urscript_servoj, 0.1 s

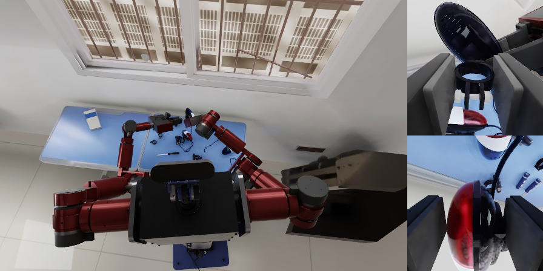R joints 154 -121 51 44 17 -75 33, 537 -19 149, 43 37 -83, -37 90 21, 41. L joints -114 -115 95 -81 -41 71 30, 540 63 167, 32 -90 -30, -73 -44 52, 25. Camera -156 -44 1267, 47 -2 -88, -7 -100 -1
servoj([2.6842, -2.1178, 0.8971, 0.7715, 0.3035, -1.3060, 0.5746]) # right
rq_move(123) # right
servoj([-1.9914, -2.0130, 1.6511, -1.4154, -0.7159, 1.2311, 0.5201]) # left
rq_move(173) # left

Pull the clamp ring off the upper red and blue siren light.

rq_move(255) # right
servoj([-1.9671, -1.9765, 1.6839, -1.4634, -0.7395, 1.2332, 0.4872]) # left
rq_move(253) # left
